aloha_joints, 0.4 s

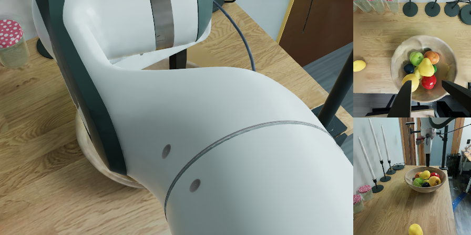R joints -21 -2 0 -104 -1 104 28, 522 -204 235, 0 0 -100, -6 -100 0, 79. Camera 150 14 785, 46 -33 -83, -58 -81 0
[-0.366, -0.032, 0.002, -1.820, -0.020, 1.811, 0.483, 1.00]

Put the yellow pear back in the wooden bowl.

done
